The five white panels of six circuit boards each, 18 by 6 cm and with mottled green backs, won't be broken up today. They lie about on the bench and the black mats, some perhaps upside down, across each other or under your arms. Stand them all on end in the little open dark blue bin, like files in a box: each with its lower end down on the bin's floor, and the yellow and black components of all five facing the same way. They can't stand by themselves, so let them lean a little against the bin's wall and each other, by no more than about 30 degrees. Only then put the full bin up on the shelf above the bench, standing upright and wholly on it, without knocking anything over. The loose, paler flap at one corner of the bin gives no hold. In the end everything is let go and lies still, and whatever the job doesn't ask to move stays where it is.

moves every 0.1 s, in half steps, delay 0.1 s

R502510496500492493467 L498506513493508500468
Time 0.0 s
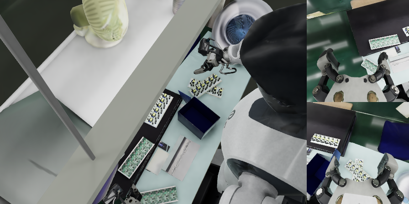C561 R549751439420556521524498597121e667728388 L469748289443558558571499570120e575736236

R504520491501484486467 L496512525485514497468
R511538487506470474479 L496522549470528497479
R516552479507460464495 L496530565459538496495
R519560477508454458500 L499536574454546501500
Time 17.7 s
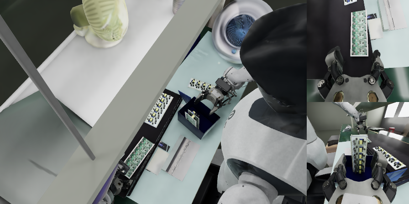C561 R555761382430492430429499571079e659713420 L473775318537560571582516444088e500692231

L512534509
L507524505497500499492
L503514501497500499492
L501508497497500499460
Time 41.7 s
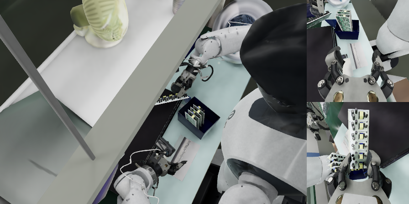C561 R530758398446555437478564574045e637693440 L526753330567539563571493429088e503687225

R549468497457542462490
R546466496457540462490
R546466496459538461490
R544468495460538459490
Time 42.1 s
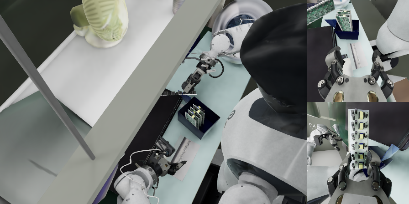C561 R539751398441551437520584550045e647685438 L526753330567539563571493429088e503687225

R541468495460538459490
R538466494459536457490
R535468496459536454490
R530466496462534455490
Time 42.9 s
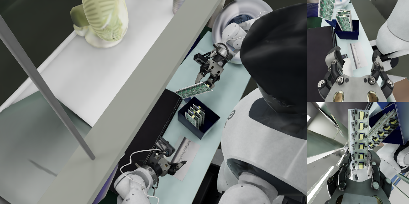C561 R552738398443554438580553473045e659672432 L526753330567539563571493429088e503687225

R523488500464526447490
R517490497463526448490
R511492498464526449490
R505500493463524452490
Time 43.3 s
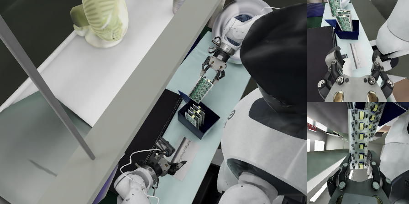C561 R556736398453558433585507447045e659670432 L526753330567539563571493429088e503687225

R501508490463522457490
R500508488472516468490
R499506491481510479490e483502510
R497502495490504490490e488498507
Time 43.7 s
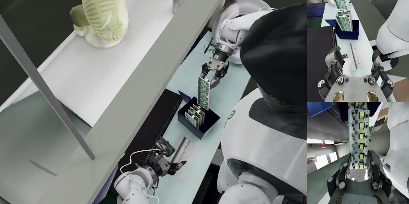C561 R556737396458554427575475439045e656672434 L526753330567539563571493429088e503687225

R501504497
hold
hold
hold
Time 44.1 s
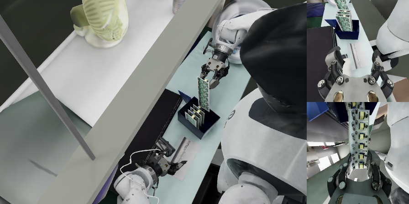C561 R557738396459554426574473439045e655671434 L526753330567539563571493429088e503687225

R499512491505498501490
R501526486513496502490
R506542474518496503490
R506554466523496503490
R510558462523494500490
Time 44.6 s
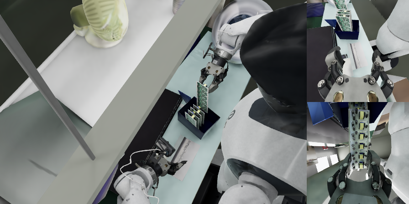C561 R557746393459563434576484437045e655672434 L526753330567539563571493429088e503687225

R508556463523496500490
R508550465520498502490
R510546469517496502490
R508540474513498499490
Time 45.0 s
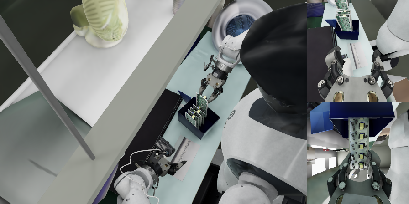C561 R558757388459573445577496436045e654675435 L526753330567539563571493429088e503687225

R506532478509498499490
R503524485
R501520490
R500516496
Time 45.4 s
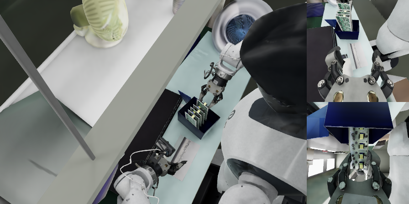C561 R558763385459575448578498437045e653678436 L526753330567539563571493429088e503687225

R501512497
R501506497500502500536
R501504497500502500536
R501502497500500500530
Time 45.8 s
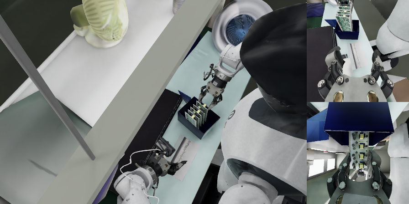C561 R558764385459575448577499437068e652679436 L526753330567539563571493429088e503687225

R502500499500500500511
hold
hold
hold
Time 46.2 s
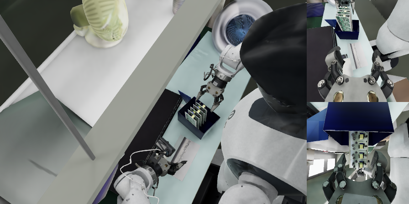C561 R558764385459575448577499437079e653677436 L526753330567539563571493429088e502688226

hold
R506498506 L499504519502498499493
R512494512 L499506538503498501493
R529484530 L498514573503498501477
R542474545 L496518600503496501480
R555480579 L496518616503498501467
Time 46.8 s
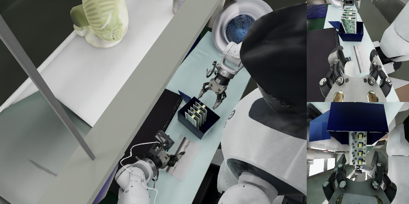C561 R564761390459574447578498437079e655670434 L525756344565538565572494431065e499692236

R562488603 L494518621500500500477
R561500617 L493516627500500500471
R556506616 L491512628499500503482
R540506588e492476498 L499514626498500504490
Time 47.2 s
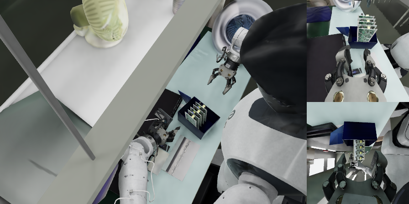C561 R576759410459574447578498438079e658659430 L525759369565538565572493431028e495699257

R527504563e487480501 L511514626
R514504529 L539520600497502502500
R504502511 L565524576495504503500
L562524543
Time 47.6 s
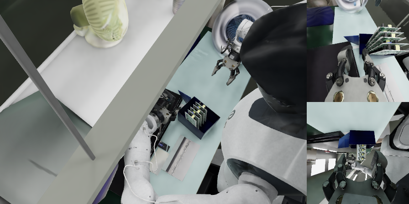C561 R579760418459575448577499437079e657656430 L532763390565541564572494430027e496703276

L551524519496502500500
L523518503
Re492494502 L510506501
Re492494502
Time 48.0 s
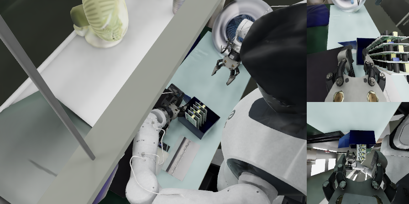C561 R579760418459575448577498437079e657656430 L538765392566542562571493430027e498705281

hold
hold
hold
hold
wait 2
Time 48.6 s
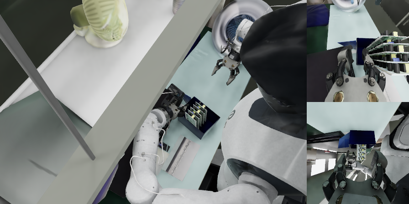C561 R579760418459575448577498437079e656655430 L538766392566542562571492430027e498706281

hold
L500510500
L500522500
L499534498
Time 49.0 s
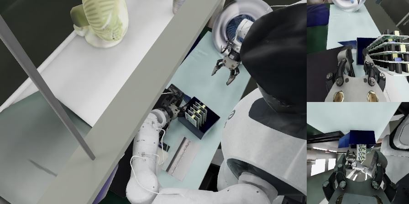C561 R579760418459575448577498437079e656655430 L538768393566543562571493430027e499707282

L499538498
L500538500
L502534499
L502524499
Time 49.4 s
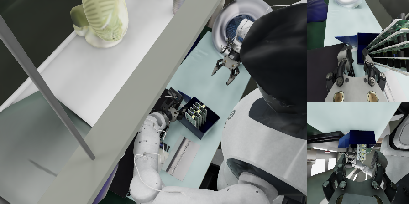C561 R579760418459575448577498437079e656655430 L537775393566543562571493430027e501709284

L501516497
L502506499502502499474e499492510
L502502499502502499474e496488509
L497500499499500503486
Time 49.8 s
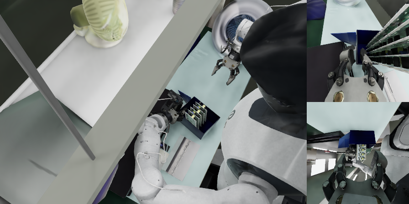C561 R579760418459575448577498437079e656655430 L538777393566542562571492430003e502710285

L497500499
hold
hold
hold
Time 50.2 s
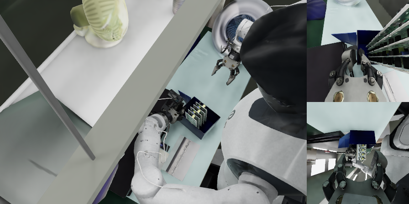C561 R579760418459575448577498437079e656655430 L538777393566542562571492430003e501709286

L497498499
L497494499
L497486499
L498478501
L504458500
L508438498505496497498
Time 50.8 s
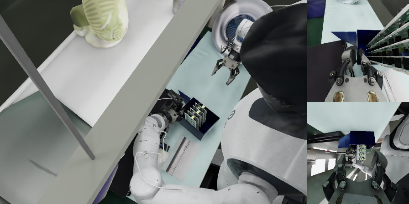C561 R579760418459575448577498437079e656655430 L537776391565545561571492430003e499707282

L519408484507490496498
L526390469505486497498
L532376463507486496498
L530374464507486496498
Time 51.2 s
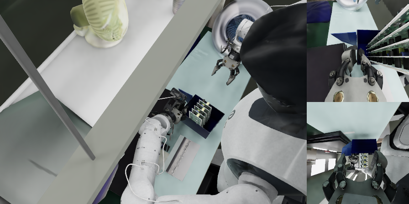C561 R579760418459575448577498437079e656655430 L540758385558544568578493438003e494700270

L526372469506488499498
L520370475505490501498
L512368484506492503498e496472454
L502368492507494505498e498476464
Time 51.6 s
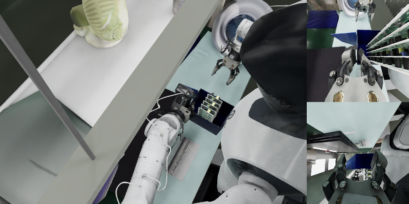C561 R579760418459575448577498437079e656655430 L542736379551545573583495445003e491691259

L490370503509498504498
L483376510507502505498
L471386517507506505498
L467392519509510504498e495474515
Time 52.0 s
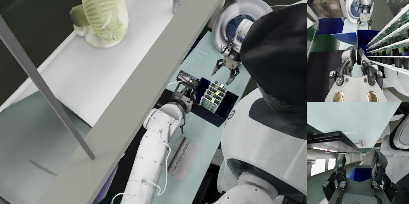C561 R579760418459575448577498437079e656655430 L539714379551544574583498444003e490685256

L465404520508508502498e496482516
L471406517508508498498
L476412510505508497498
L475414505505504497498
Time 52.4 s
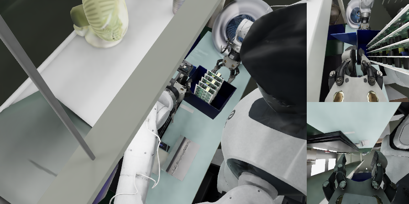C561 R579760418459575448577498437079e656655430 L532698382555543571579499439003e489679258

L479418500505502497498
L479420496
L472422491502496496498e500484496
L466422490501492495498e501488490
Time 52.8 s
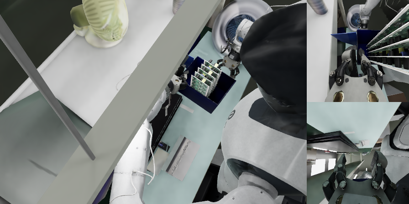C561 R579760418459575448577498437079e656655430 L528684380556542571579498438003e489674258

L457426490502488492498
L449432488501486495498
L437438488502482496498
L432442491502480496498
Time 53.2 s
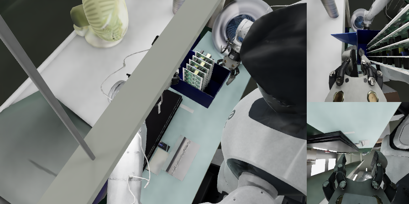C561 R579760418459575448577498437079e656655430 L518673378551541576584495446003e489671255

L427452489500478496498
L425458490502476496498
L422466490503474498498e505504481
L424472489503476498498e503508485
